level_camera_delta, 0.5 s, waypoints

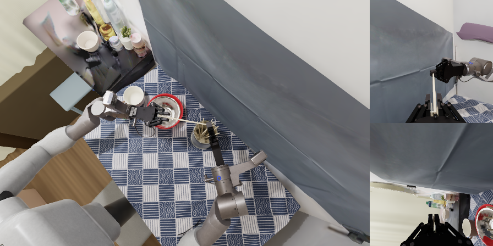R 79 600 136, -24 0 97, 15 99 4, 3. L -65 618 167, 94 -28 -20, -21 0 -98, 13. Camera 997, 0 97 23, 100 0 0

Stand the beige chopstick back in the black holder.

R505473487502491438497 L331571543497478521558
